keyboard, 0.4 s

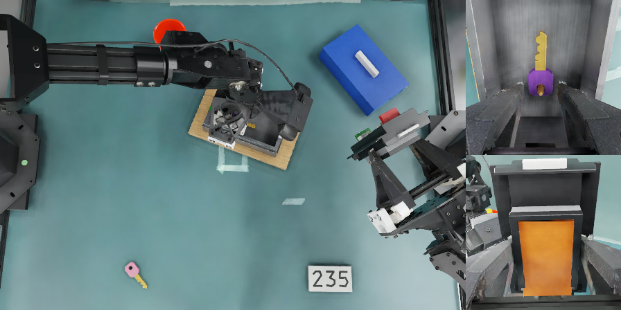R 215 548 129, -50 -1 87, 87 2 50, 48. L 0 732 232, 0 100 -1, -35 -1 -94, 25. Camera 769, -1 98 21, 100 1 0

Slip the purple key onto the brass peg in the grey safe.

R> x43 L> r22 l1 x1
